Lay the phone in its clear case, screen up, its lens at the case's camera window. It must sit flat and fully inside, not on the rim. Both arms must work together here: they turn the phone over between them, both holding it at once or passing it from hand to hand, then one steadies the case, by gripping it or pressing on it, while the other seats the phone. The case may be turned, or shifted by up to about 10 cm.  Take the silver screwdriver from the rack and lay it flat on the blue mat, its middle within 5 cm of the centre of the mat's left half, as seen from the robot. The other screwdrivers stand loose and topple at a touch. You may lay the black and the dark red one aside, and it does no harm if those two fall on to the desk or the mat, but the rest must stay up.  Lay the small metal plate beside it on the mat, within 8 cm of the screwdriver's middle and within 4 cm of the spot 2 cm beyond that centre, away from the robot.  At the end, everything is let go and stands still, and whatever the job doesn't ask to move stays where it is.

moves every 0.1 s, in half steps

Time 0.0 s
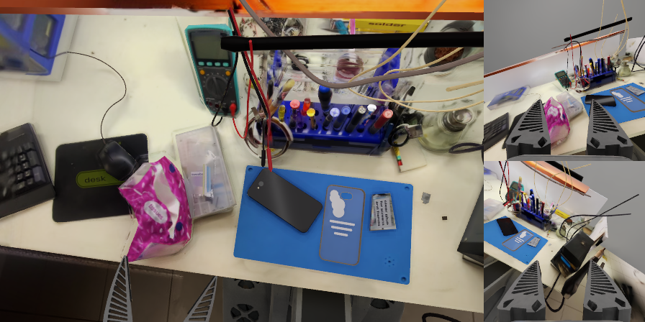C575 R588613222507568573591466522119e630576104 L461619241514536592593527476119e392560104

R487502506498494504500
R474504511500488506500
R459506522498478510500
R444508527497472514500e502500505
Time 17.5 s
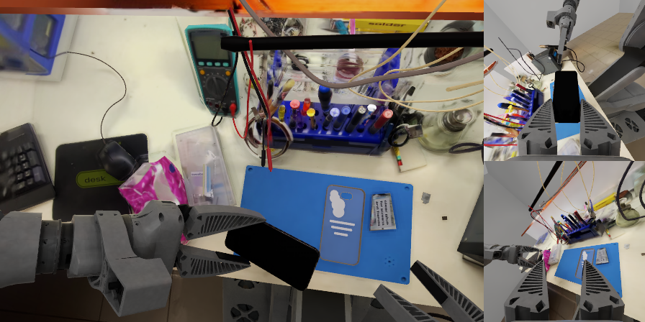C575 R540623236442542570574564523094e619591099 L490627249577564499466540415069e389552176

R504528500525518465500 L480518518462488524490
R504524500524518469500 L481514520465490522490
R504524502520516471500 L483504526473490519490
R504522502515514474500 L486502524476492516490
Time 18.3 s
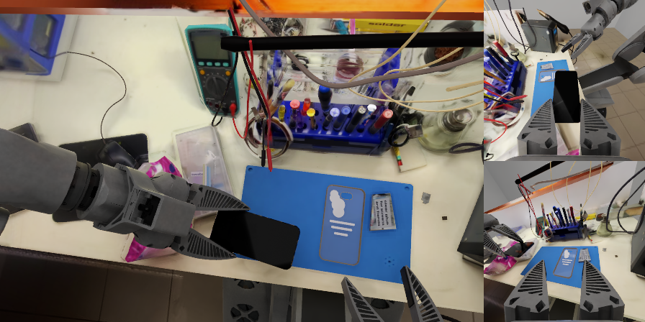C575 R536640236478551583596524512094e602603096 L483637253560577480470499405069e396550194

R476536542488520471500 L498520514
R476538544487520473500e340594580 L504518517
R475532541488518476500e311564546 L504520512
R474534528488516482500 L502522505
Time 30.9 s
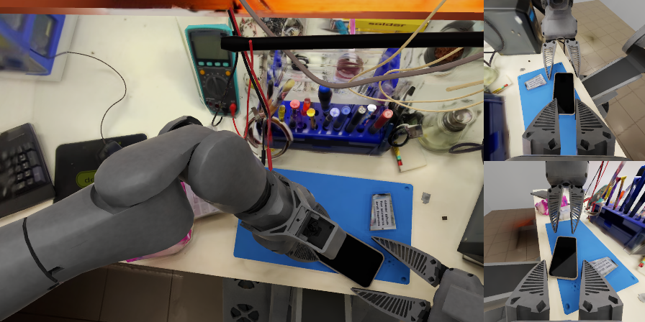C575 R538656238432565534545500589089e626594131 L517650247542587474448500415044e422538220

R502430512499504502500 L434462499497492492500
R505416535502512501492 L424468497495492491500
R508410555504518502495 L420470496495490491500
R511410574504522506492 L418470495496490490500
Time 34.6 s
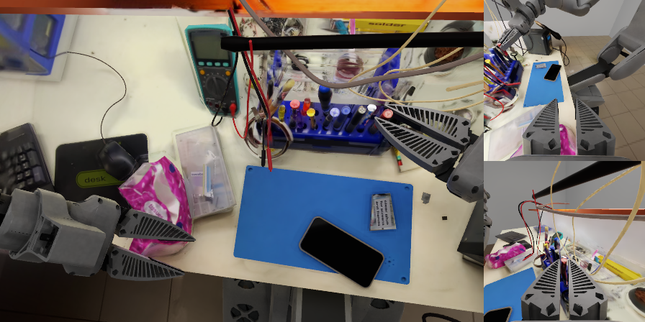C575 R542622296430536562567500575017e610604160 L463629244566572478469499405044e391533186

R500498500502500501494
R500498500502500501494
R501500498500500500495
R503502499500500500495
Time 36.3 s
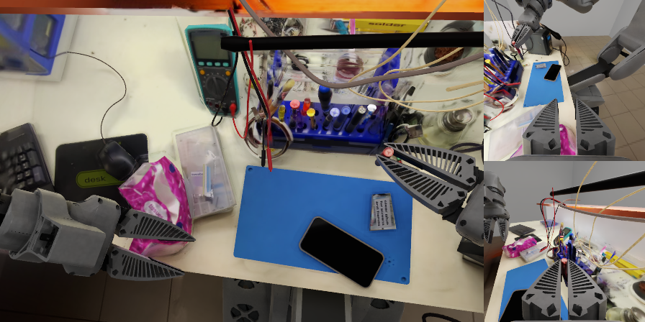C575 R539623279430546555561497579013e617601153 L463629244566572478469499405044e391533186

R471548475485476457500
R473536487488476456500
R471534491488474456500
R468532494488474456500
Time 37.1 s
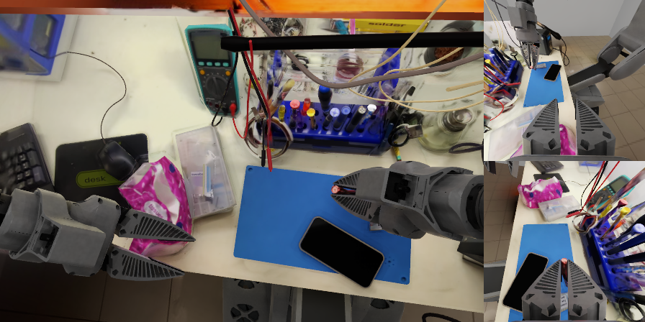C575 R526647270457588520525490596013e608585187 L463629244566572478469499405044e391533186

R466546514499494491500
R468552515
R478556513
R489558506
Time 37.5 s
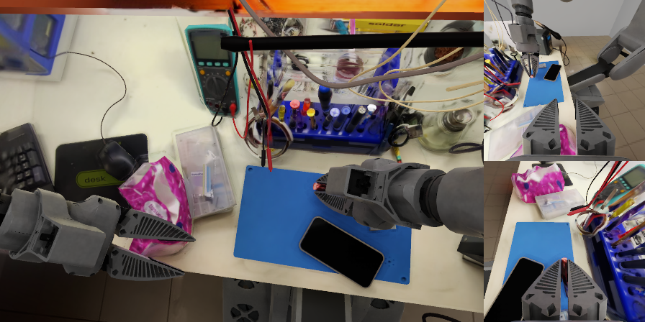C575 R520656273459589520523489597014e601587190 L463629244566572478469499405044e391533186

R497542503
R500526500
R501514498498500499514
R501510498500500500514
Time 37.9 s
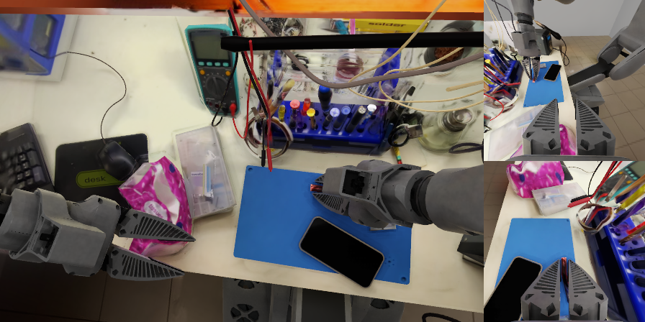C575 R520661273459589519523490597021e600588189 L463629244566572478469499405044e391533186

R499504497500500500509
hold
hold
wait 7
R501488503
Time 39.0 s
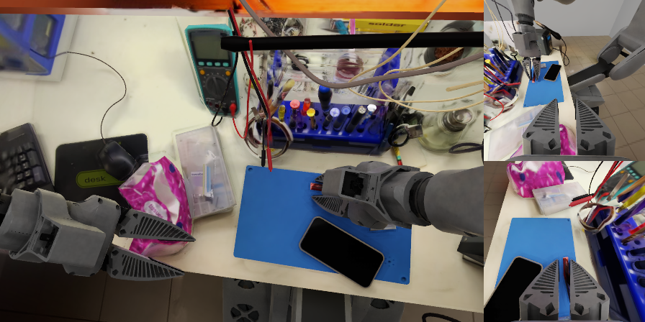C575 R520661273459589519523490597026e600588189 L463629244566572478469499405044e391533186

R501476503
R503450503501502503500
R505430504502502505500
R519426508505508515500
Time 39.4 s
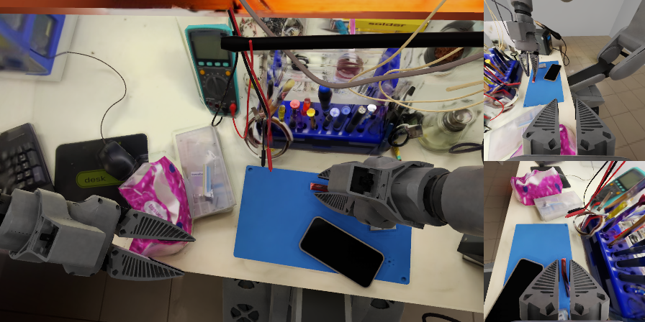C575 R521651274457587522525489596026e603587188 L463629244566572478469499405044e391533186

R530430512507514525500
R547452511511520532500
R552464510513522538500
R558474506511524541495
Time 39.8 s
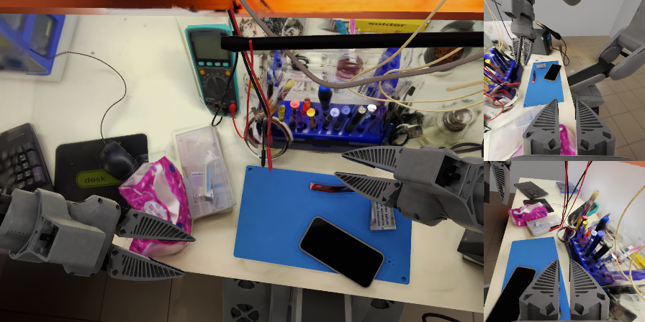C575 R530636280441572538542487590025e612592175 L463629244566572478469499405044e391533186

R555474503511524541495
R554476505511524541494
R552474506511522541500
R546478510510520539500
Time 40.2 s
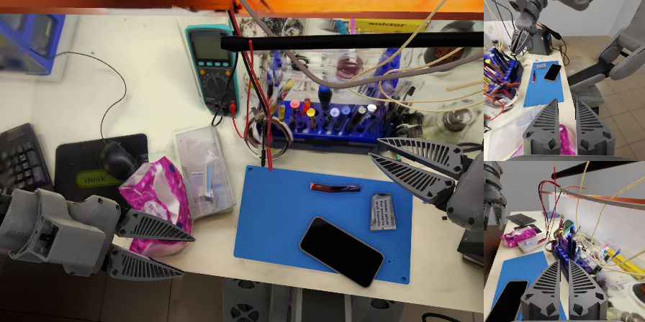C575 R541627284432548555559493580018e617599157 L463629244566572478469499405044e391533186

R538480513510520534500
R519488523505514524500e491518475
R501496530503506514500e486510507
R491492539501502507500
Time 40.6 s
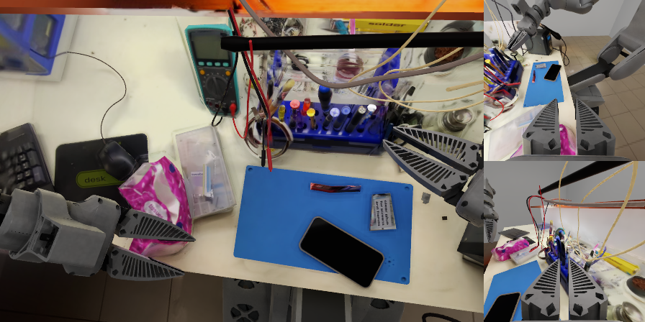C575 R545625289431537562567500575018e615602152 L463629244566572478469499405044e391533186

R485486543
R486488533
R490490524
R493494512
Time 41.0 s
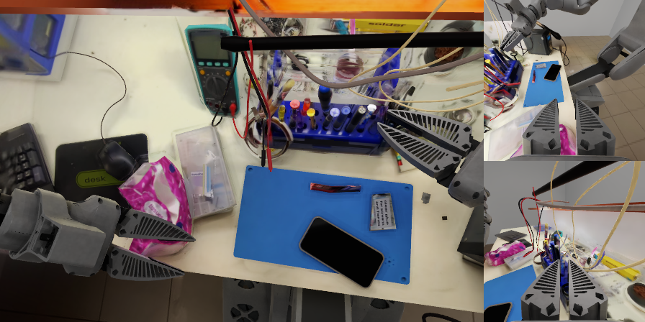C575 R543624295431536563567500574018e613603157 L463629244566572478469499405044e391533186

R494496504
R496496500
R496498498
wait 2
R493498506
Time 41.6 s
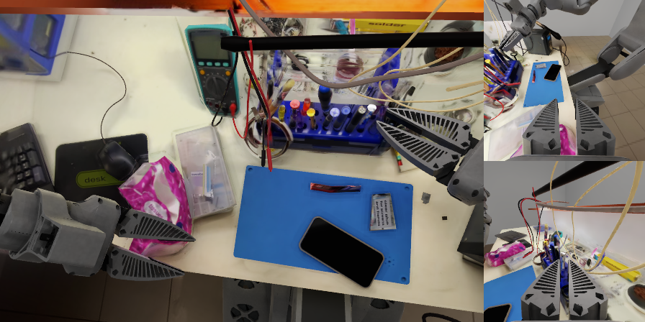C575 R543624295430535563567500574018e612603158 L463629244566572478469499405044e391533186

R487498510
R486498514
R488498514
R490496513
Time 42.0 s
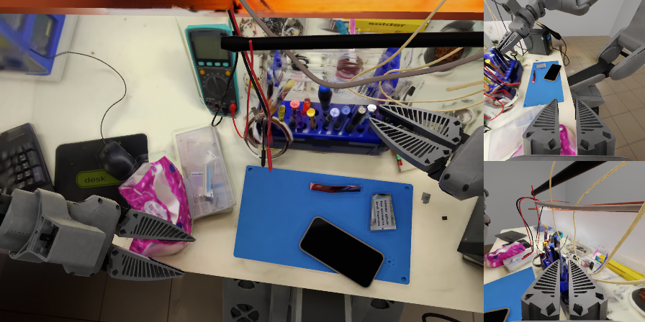C575 R540624297430535562566500575018e611603161 L463629244566572478469499405044e391533186

R491496511
R492498510
R494498510
R497498507
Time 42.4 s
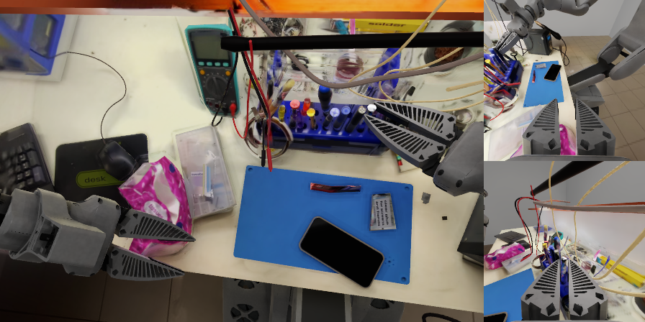C575 R539624298430535562566500575018e609603162 L463629244566572478469499405044e391533186

R500498506
hold
hold
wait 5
R500500500500500500495
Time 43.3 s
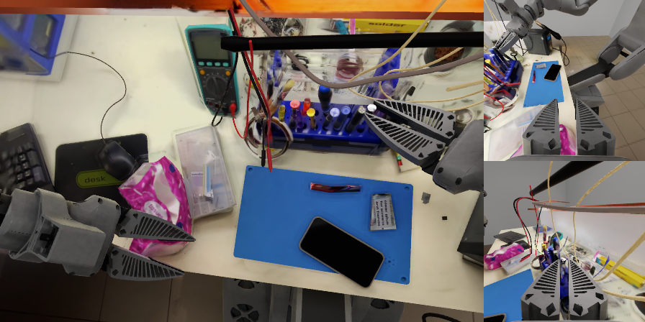C575 R539624299430535562567500575017e609603162 L463629244566572478469499405044e391533186

R500500500500500500495
R500500500500500500494
R500500500500500500495
R500500500500500500495
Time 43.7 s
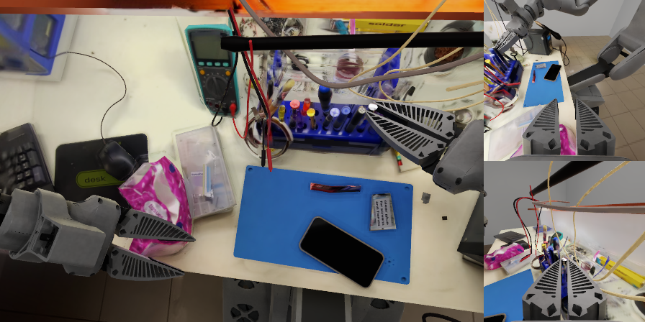C575 R539624299430535562567500575012e609603162 L463629244566572478469499405044e391533186

R500500500500500500495
R500500500500500500495
R500500500500500500507
hold
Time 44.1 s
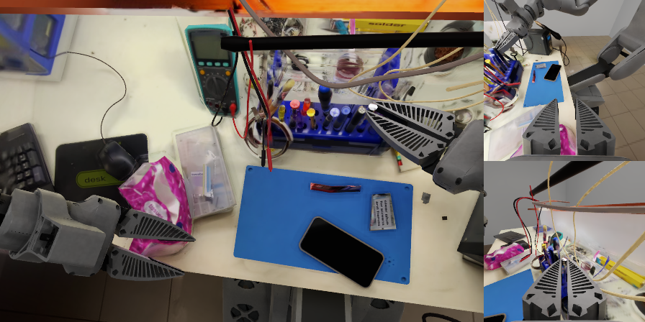C575 R539624299430535562567500575011e609603162 L463629244566572478469499405044e391533186

hold
hold
R500490500
R500480500
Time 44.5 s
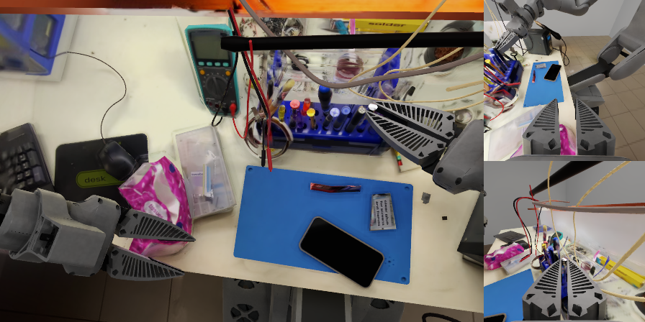C575 R538624299430536562566500575012e609603163 L463629244566572478469499405044e391533186

R500462500
R502446501
R502430501
R502420501
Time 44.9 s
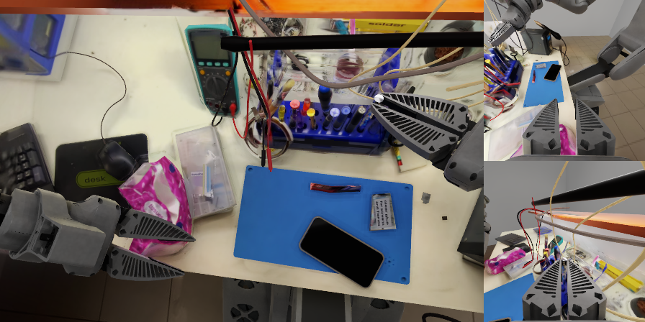C575 R538614299430536562567500575012e611601164 L463629244566572478469499405044e391533186

R506426490
R511440479
R509468445
R507492414
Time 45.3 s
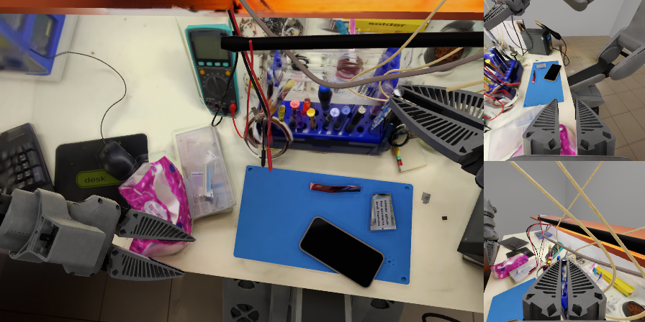C575 R540602292430534563567499574012e616598162 L463629244566572478469499405044e391533186

R487524398496492494500
R473540396496486488500
R451544420496474477500
R432552440494464467500
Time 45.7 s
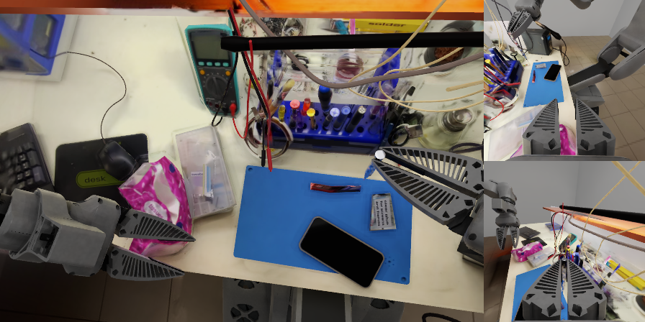C575 R533611274427545552556494583012e620596155 L463629244566572478469499405044e391533186

R433536462497462464500
R437522470501462466500
R432524470501462466500
R430522471501460466500
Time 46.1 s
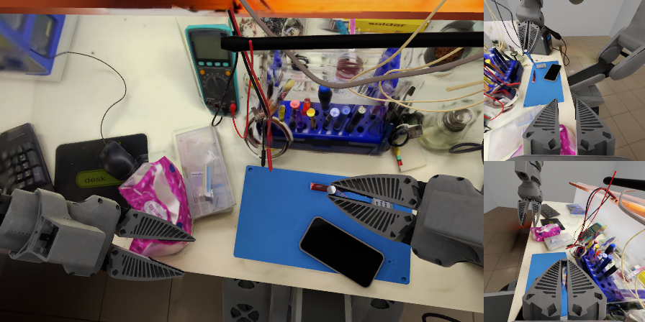C575 R519623265430565530528486595012e618589171 L463629244566572478469499405044e391533186

R430520471501460466500
R430520471501460466500
R426524470501460466500
R425524472501460466500
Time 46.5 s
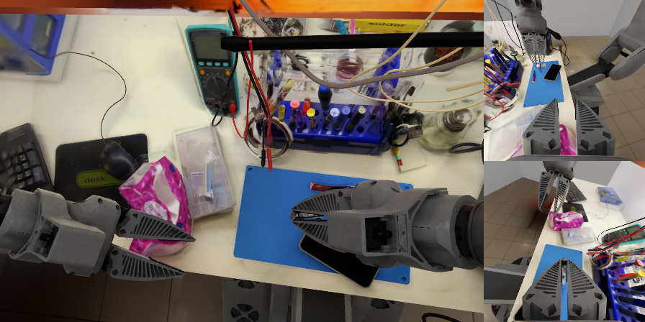C575 R506632258444582511497485599012e608582189 L463629244566572478469499405044e391533186

R428526475500466472500
R431528479501472477500e434450566
R441538487500484489500e452472539
R449534503503494499500
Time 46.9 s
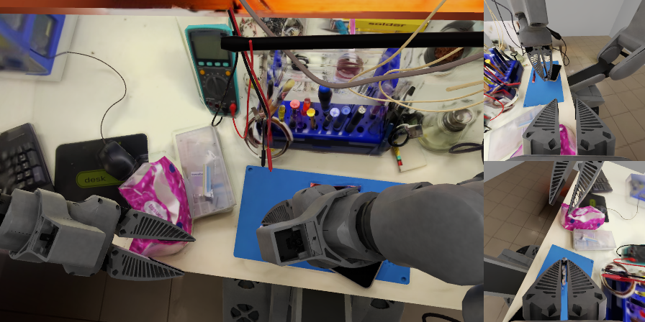C575 R495640255454589503481486597012e597576200 L463629244566572478469499405044e391533186

R460550499
R463562491
R470566494
R472566495
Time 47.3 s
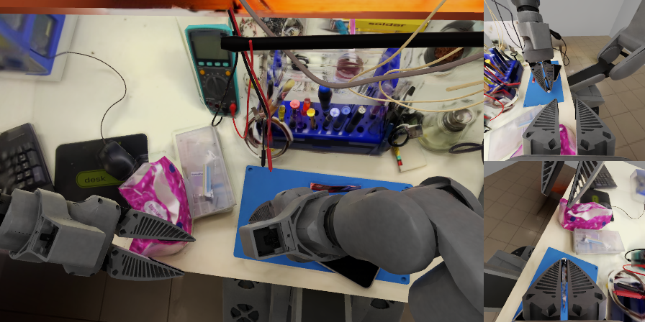C575 R489651256454589504480486597012e591580199 L463629244566572478469499405044e391533186

R480560496
R484554496
R491538494
R494524493
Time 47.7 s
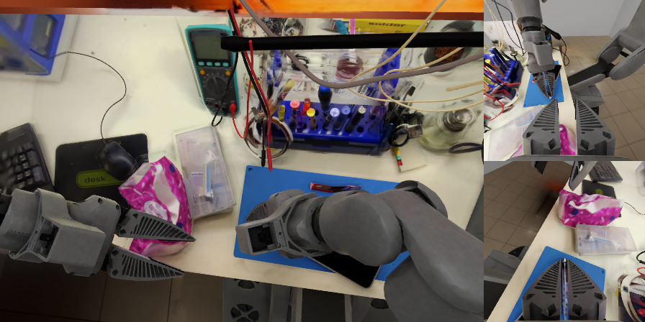C575 R487660256454589504480486597012e588584198 L463629244566572478469499405044e391533186

R496512494498498499515
R496508494498498499516
R497502492499498502511
R498500495
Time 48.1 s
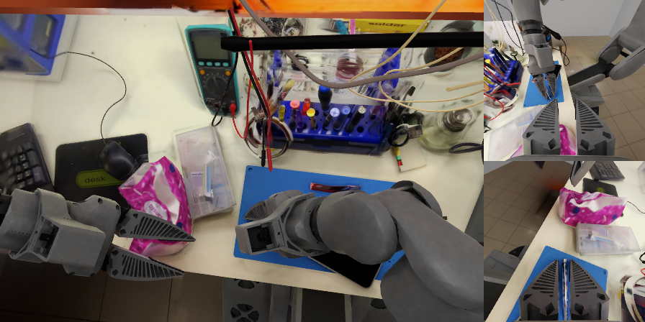C575 R487661256454589503480486597026e588584198 L463629244566572478469499405044e391533186

R498500495
R496500494
R496500494
R497500497
R497502497
R497500497
R497500497
R497500497
R497500497
R497500497
R497500497
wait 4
R498488499
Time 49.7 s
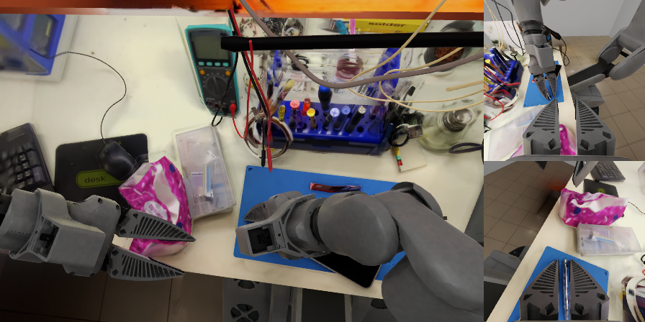C575 R486661255454589503480486597026e588584198 L463629244566572478469499405044e391533186

R500476500
R506458500500504500500
R510442502500508500500
R528448505498520504500
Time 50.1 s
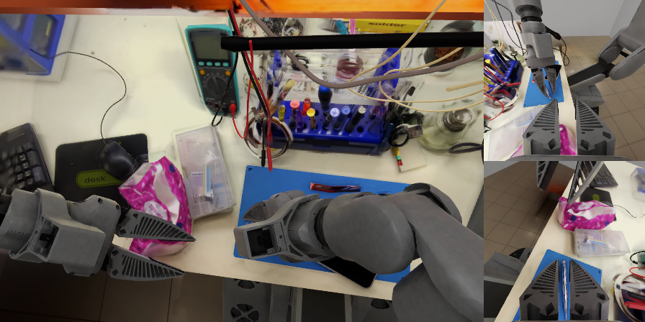C575 R487652256452588505484486598026e591583197 L463629244566572478469499405044e391533186

R545460507498530510500
R562486506499542513500
R571500501498550514500
R576510494496552516500
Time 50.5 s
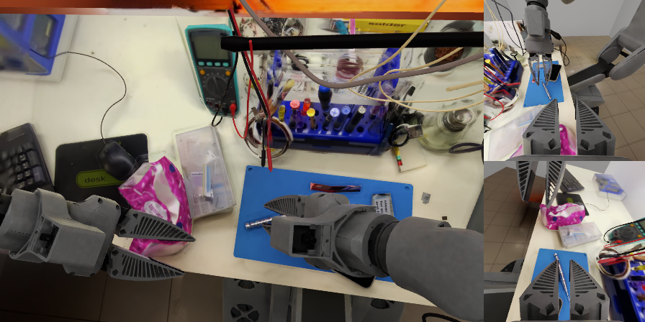C575 R497645260447582522515483597026e600590188 L463629244566572478469499405044e391533186

R577514490494550515500
R572518486494550515500
R569518485494548515500
R560520481492544514500e492558419
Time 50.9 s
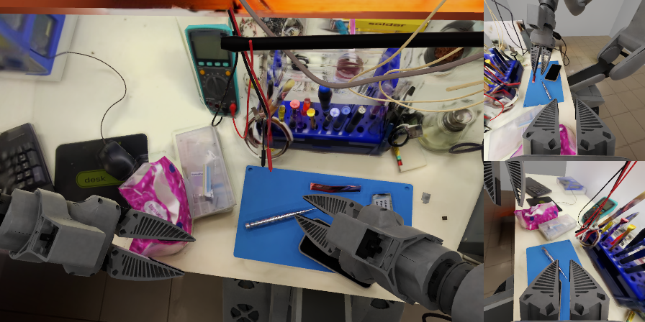C575 R512643262449576541550487586026e602603172 L463629244566572478469499405044e391533186

R551518482494542515500e490546429
R548510489497538512500
R544512488495534511500
R551508492497538512500
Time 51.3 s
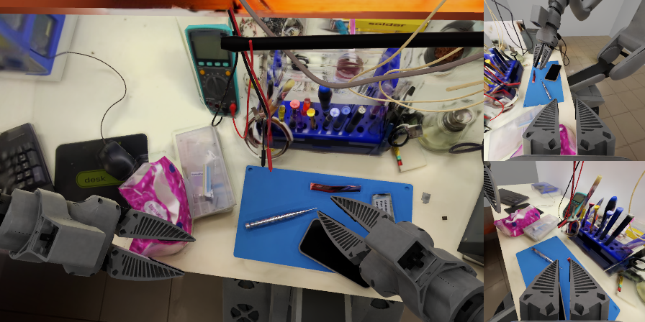C575 R523643263456571554573493568026e600610160 L463629244566572478469499405044e391533186

R555508497497542512500
R555514492495544511500
R558516495497546507500
R562520497498548504500
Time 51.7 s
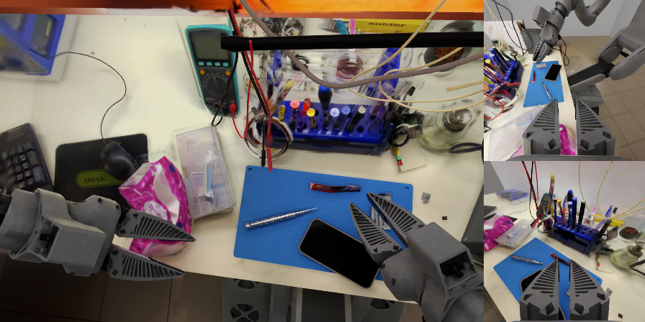C575 R537643265472569567592498540026e592617149 L463629244566572478469499405044e391533186

R562522497498548504500
R562522497498550504500e437524457
R560520501498550504500e390522462
R566520503498552504500
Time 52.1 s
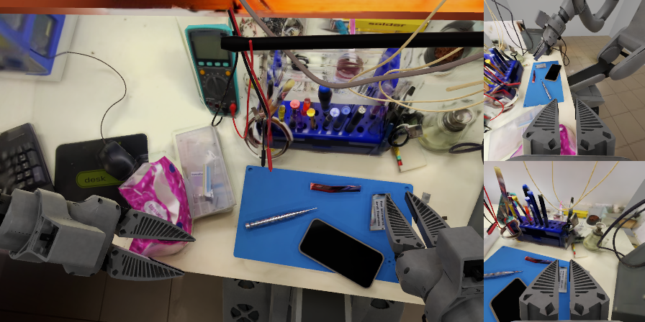C575 R554646267499568573600497504026e575621141 L463629244566572478469499405044e391533186

R558522500498552506500
R552524499498548506500
R550526503498544506500
R539534505498532504500
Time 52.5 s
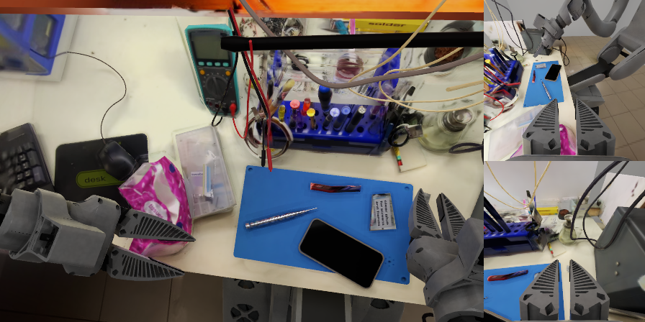C575 R568651268522569569596498471026e552621138 L463629244566572478469499405044e391533186

R527540507499520502500
R519536506500510500500e481496488
R507530503e481496488
R492520499
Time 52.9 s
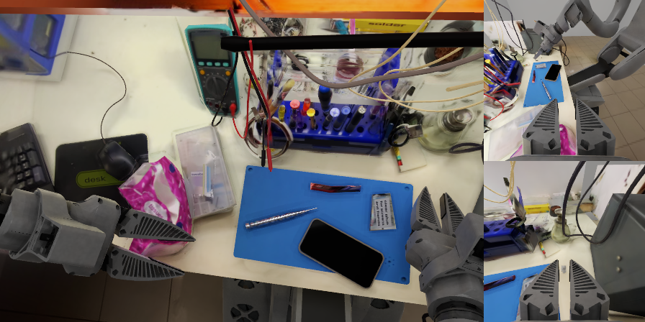C575 R572657269527568568593498464026e549620136 L463629244566572478469499405044e391533186

R496508498
hold
hold
R499510502
R500516504499502502500
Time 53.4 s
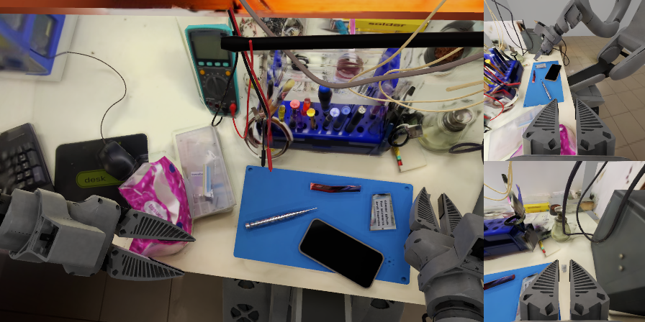C575 R572658269527569567593499464026e549620136 L463629244566572478469499405044e391533186

R501518503
R499514502
R497512501e483496493
R496510498e480494492
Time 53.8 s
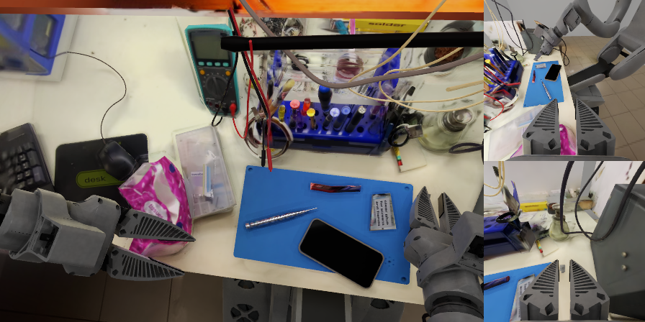C575 R573660269528568567593499463026e548620135 L463629244566572478469499405044e391533186

R491510496
R494508498
R498504499
hold
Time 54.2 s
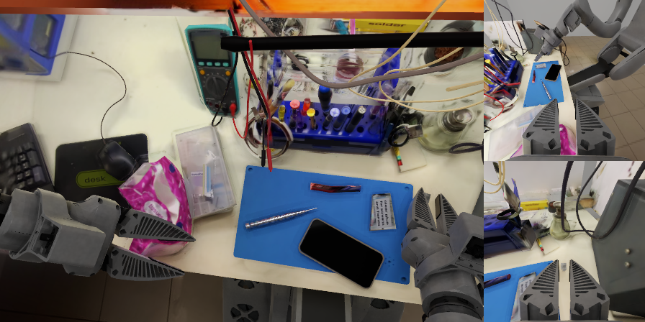C575 R572661269527569567593499463026e547619135 L463629244566572478469499405044e391533186

hold
hold
hold
R498504499
R498504499
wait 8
R500504500500500500495
R500504500500500500495
R498502499500498500492
R496502498500498500492
